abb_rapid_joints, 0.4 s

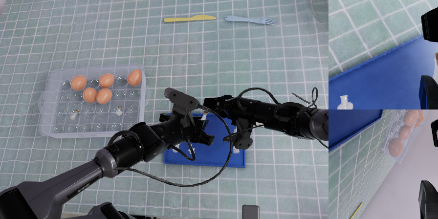R joints 39 106 -44 -40 -46 -92, 297 68 119, 36 87 -33, -22 43 88, 10. L joints -44 74 -37 10 18 -22, 253 90 106, 47 -43 -77, -49 -85 18, 14. Camera -30 7 863, 38 21 -90, 6 -98 -21
T_ROB_R: MoveAbsJ [39.0,105.6,-44.4,-40.2,-46.3,-91.7], vmax, fine, tool0;
T_ROB_R: g_MoveTo 9.8;
T_ROB_L: MoveAbsJ [-43.6,74.0,-37.2,10.4,18.5,-21.6], vmax, fine, tool0;
T_ROB_L: g_MoveTo 14.5;

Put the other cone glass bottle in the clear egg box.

T_ROB_R: MoveAbsJ [38.9,104.9,-44.7,-39.6,-45.5,-91.9], vmax, fine, tool0;
T_ROB_R: g_MoveTo 0.0;
T_ROB_L: MoveAbsJ [-43.6,74.0,-37.2,10.5,18.5,-21.7], vmax, fine, tool0;
T_ROB_L: g_MoveTo 8.7;
